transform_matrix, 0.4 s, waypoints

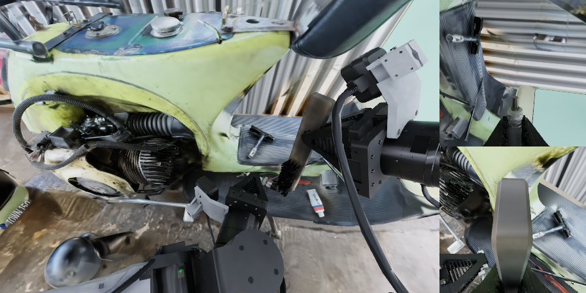R 239 -115 358, 65 51 -56, 61 -79 0, 11. L 239 -50 225, 92 -34 -18, 18 -4 98, 11. Camera 70 16 553, 61 1 -79, 1 -100 0
right matrix: 0.442 0.613 0.655 0.239 0.347 -0.790 0.505 -0.115 0.827 0.004 -0.562 0.358; gripper: 0.011
left matrix: 0.341 0.178 0.923 0.239 0.940 -0.041 -0.339 -0.050 -0.023 0.983 -0.181 0.225; gripper: 0.011

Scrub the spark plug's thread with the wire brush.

right matrix: 0.414 0.604 0.681 0.249 0.315 -0.797 0.516 -0.110 0.854 0.001 -0.520 0.366; gripper: 0.000
left matrix: 0.354 0.186 0.916 0.237 0.935 -0.055 -0.350 -0.052 -0.015 0.981 -0.193 0.222; gripper: 0.000
